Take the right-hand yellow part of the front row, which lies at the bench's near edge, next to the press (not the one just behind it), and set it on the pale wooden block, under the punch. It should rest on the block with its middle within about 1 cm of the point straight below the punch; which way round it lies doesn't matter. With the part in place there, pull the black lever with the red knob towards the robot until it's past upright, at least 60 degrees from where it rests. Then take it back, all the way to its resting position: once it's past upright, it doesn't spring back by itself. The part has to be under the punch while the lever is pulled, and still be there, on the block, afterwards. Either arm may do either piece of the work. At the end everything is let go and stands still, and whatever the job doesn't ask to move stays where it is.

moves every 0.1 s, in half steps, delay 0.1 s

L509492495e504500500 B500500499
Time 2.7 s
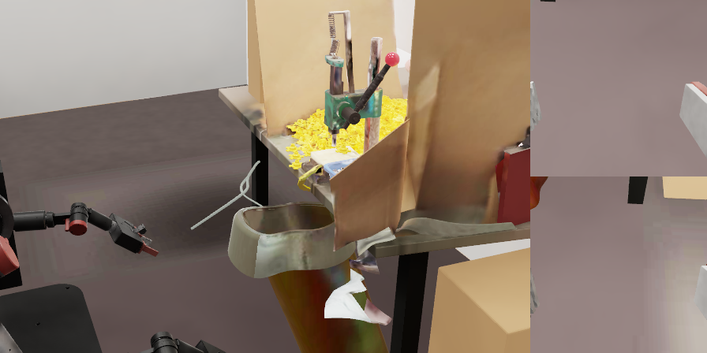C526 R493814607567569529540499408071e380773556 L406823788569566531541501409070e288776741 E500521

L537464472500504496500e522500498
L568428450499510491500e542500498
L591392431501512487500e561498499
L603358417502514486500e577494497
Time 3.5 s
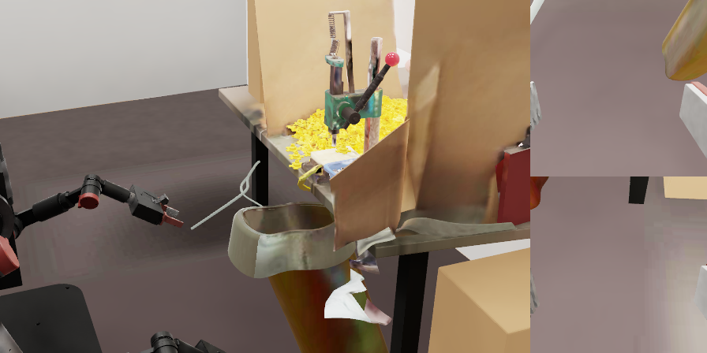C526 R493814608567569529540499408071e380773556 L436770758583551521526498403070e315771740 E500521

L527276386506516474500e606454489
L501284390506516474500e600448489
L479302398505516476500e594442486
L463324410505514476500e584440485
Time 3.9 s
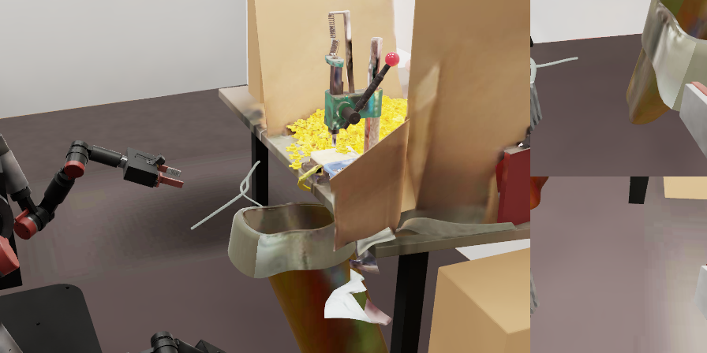C526 R493814608567569529540499408071e380773556 L437730738592537515517498401070e334763738 E500521

L454352421505514478500e571442486
L450380432503514482500e560446486
L455408445503510486500e548452487
L465434460503508488500e534462490
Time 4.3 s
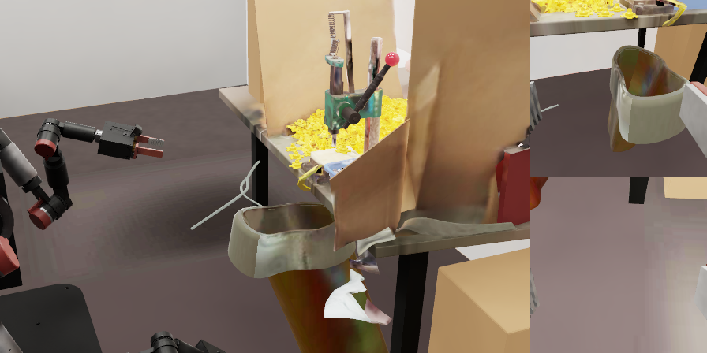C526 R493814608567569529540499408071e380773556 L426699722597522507507499400070e349751735 E500521

L479460476503506493500e518478492
L494484489e509490495
L499494491
L501496492
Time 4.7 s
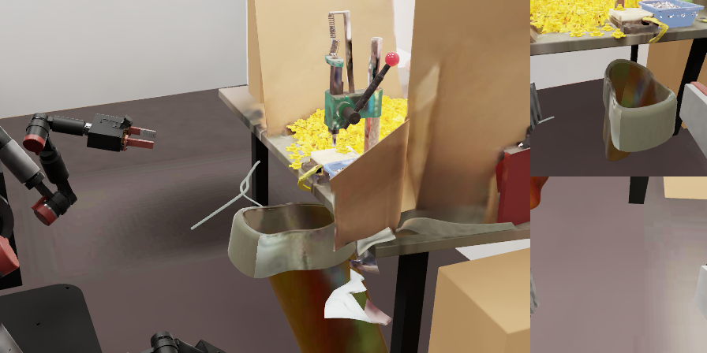C526 R493814608567569529540499408071e380773556 L424695720598519505506499400070e352747734 E500521

L500496494
L500496494
L500496494
L500496496
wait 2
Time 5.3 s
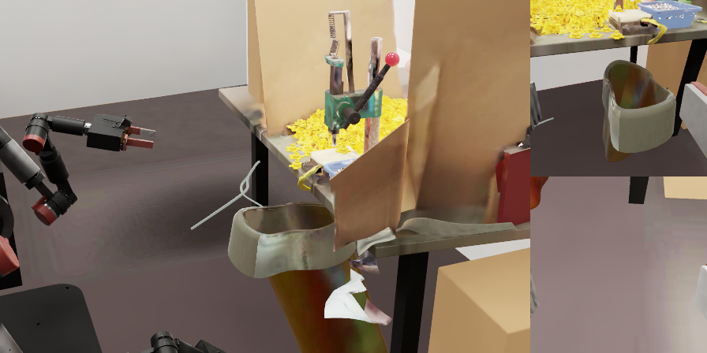C526 R493814608567569529540499408071e381773557 L424694719598519505505499400070e353747734 E500521

hold
R505478519503498497500e507498509
R520414567510494491500e526494532
R529332624518488483500e552484564
R525256663525484476500e570470589
R500198677528478468500e580454606
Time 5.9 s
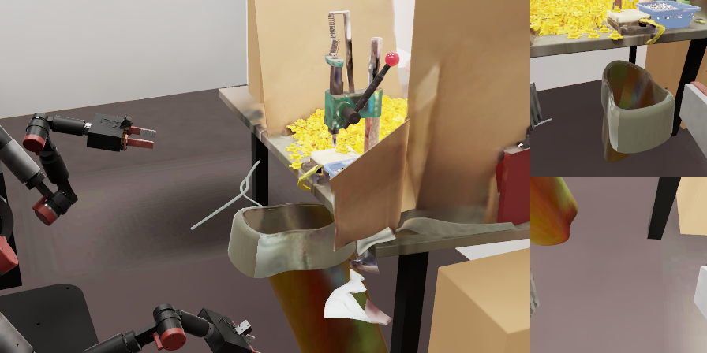C526 R497788626570560539546504411071e386771565 L424694719598519504505499400070e353747734 E500521

R492316600516486481500e546468564
R468302591517486479500e547458566
R423202620524478467500e563428599
R443302576516486476500e541450564
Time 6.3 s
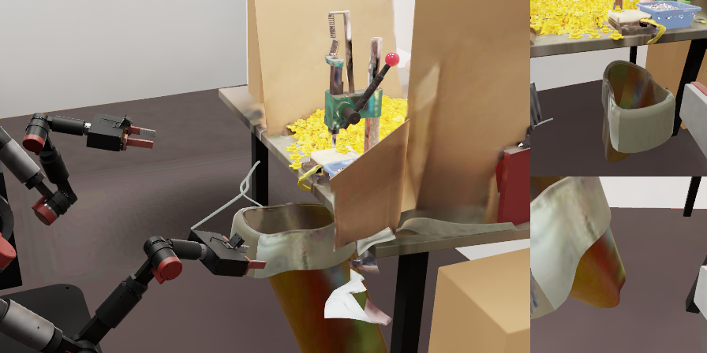C526 R489725657573533560561508421071e400759584 L424694719598519505505499400070e353747734 E500521

R426324554513486477500e532446558
R376264560517480468500e538420580
R359268550518480466500e533414578
R385340527512486475500e520432556
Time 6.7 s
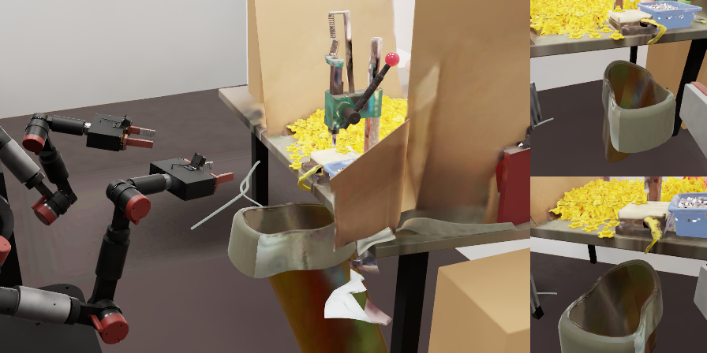C526 R466682668569511571571503430071e408745599 L424694719598519505505499400070e352747734 E500521

R428410512509492484500e509462532
R472470504504496495500e502488512
R496496500
hold
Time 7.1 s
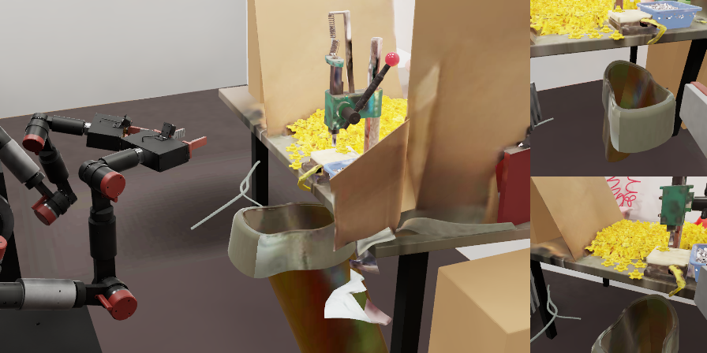C526 R457671669567504574574500433071e411738605 L424694719598519505505499400070e353747734 E500521

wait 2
B505498500
B510497500
B514495500
B517494500
B518494500
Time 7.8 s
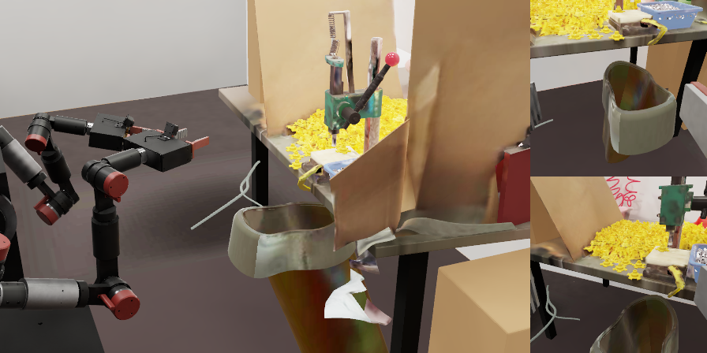C526 R460671670567504574574500433071e413738605 L426694720598519505505499400070e355747734 E500521

B518494500
B518494500
B518494500
B518494500
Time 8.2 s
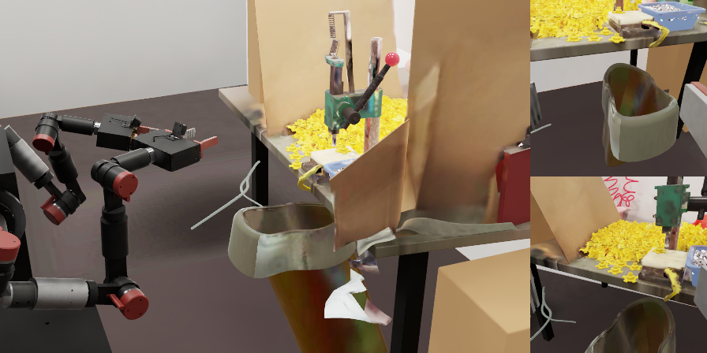C526 R464671670567504574574500433071e417738606 L431694720598519505505499400070e359747734 E500521

B518494500
B517494500
B517494500
B517494500
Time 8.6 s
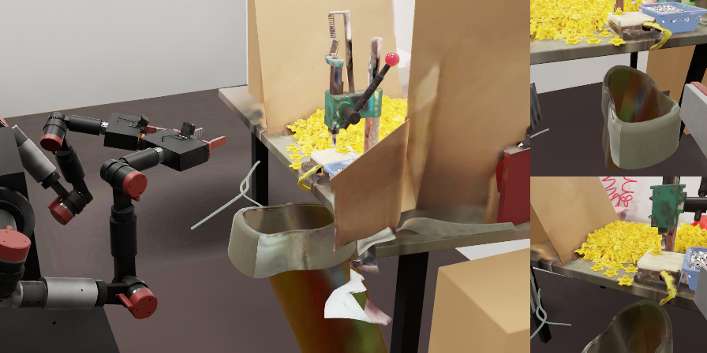C526 R469671670567504574574500433071e422738606 L436694720598519505505499400070e364747735 E500521

B518493500
B518493500
B518493500
B518494500
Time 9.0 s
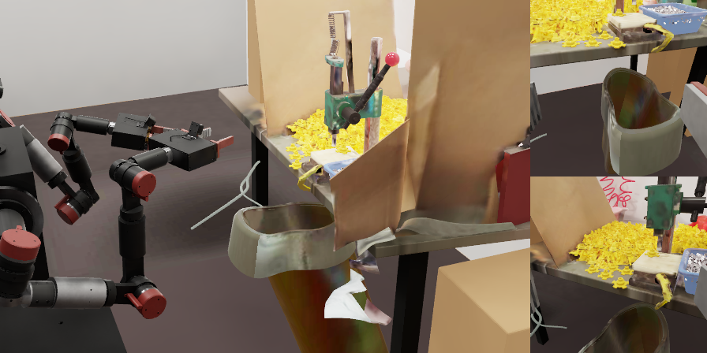C526 R474671670567504574574500433071e427738606 L440694720598519505505499400070e369747735 E500521

B518494500
B518494499
B518494500
B517494500
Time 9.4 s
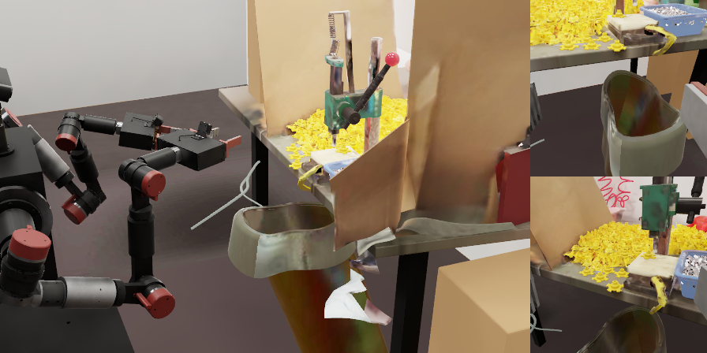C526 R480671671567504574574500433071e433738607 L446694721598519505505499400070e375747735 E500521

B517494500
B517494500
B518494500
B518494500
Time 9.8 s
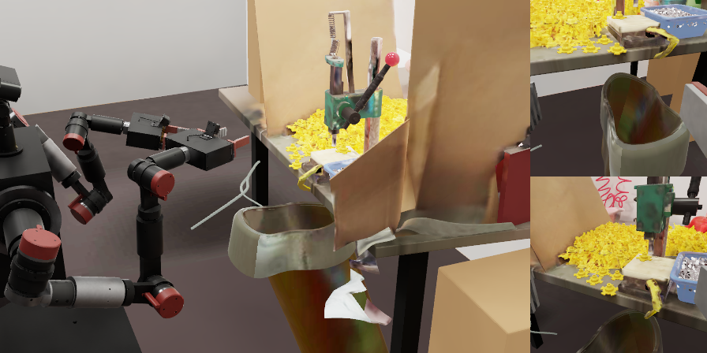C526 R484671671567504574574500433071e437738607 L451694721598519505505499400070e380747736 E500521

B518494500
B518493500
B517493500
B518493500
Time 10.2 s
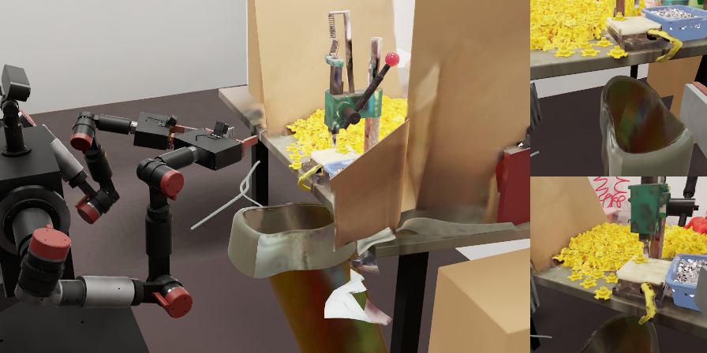C526 R489671671567504574574500433071e442738607 L455694721598519505505499400070e384747736 E500521

B518494500
B518494500
B518494500
B517494500
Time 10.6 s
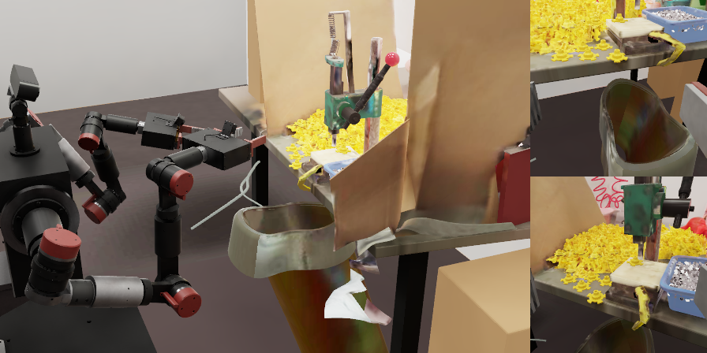C526 R494671672567504574574500433071e447738607 L461694722598519505505499400070e389747736 E500521

B517494500
B517494500
B518494500
B518494500
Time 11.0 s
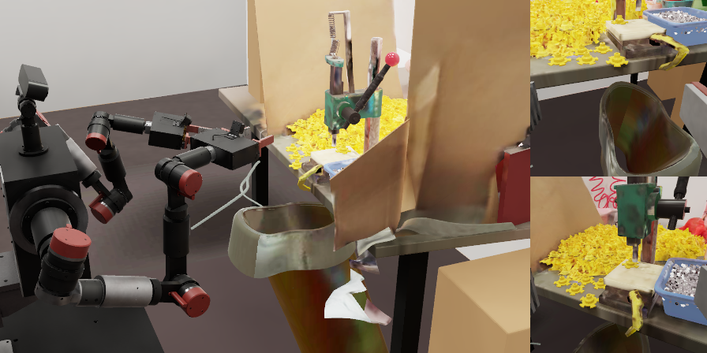C526 R498671672567504574574500433071e451738608 L465694722598519505505499400070e394747736 E500521

B518494500
B518494500
B518494500
B518493500
